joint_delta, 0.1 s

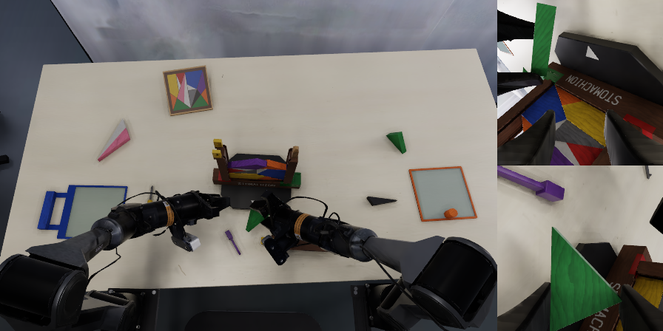R joints 47 93 -24 -24 -25 -61, 211 -21 79, 40 64 -66, 54 42 73, 47. L joints -12 90 -22 72 -45 94, 236 76 108, 29 -77 -56, 39 63 -67, 33. Camera 7 6 907, 37 0 -93, -3 -100 -1

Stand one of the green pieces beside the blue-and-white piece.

R496501490488495508456 L471577462555428574501
